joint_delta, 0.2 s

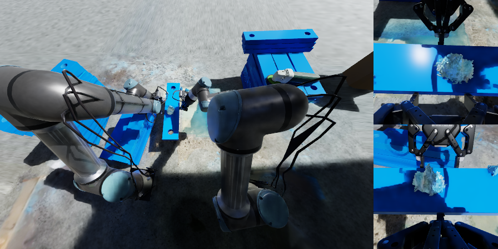R joints 105 -51 100 -144 -58 100, 547 132 180, -7 53 -84, 99 12 0, 0. L joints 84 -62 120 -154 -117 -104, 533 266 176, 5 -45 -89, -99 -11 1, 88. Camera 73 -3 940, 41 9 -91, 11 -99 -5

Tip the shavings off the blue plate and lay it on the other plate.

R499503482529513501501 L503501481534492502500
